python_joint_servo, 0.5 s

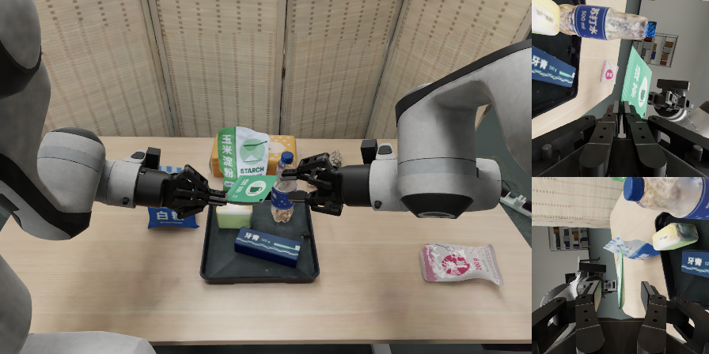R joints -5 -20 16 -162 101 120 -94, 389 -18 259, 30 88 -38, -12 -36 -93, 46. L joints 5 3 13 -150 -73 95 11, 385 131 216, 8 -97 -23, 16 -21 96, 4. Camera -73 26 722, 72 1 -69, 5 -100 3
right.servo_j([-0.086, -0.351, 0.273, -2.828, 1.762, 2.098, -1.635])
right.gripper.move(0.046)
left.servo_j([0.094, 0.054, 0.222, -2.626, -1.272, 1.664, 0.188])
left.gripper.move(0.004)

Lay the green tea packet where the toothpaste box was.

right.servo_j([-0.067, -0.282, 0.345, -2.799, 1.872, 2.135, -1.689])
left.servo_j([0.093, 0.053, 0.220, -2.628, -1.273, 1.673, 0.196])
left.gripper.move(0.000)
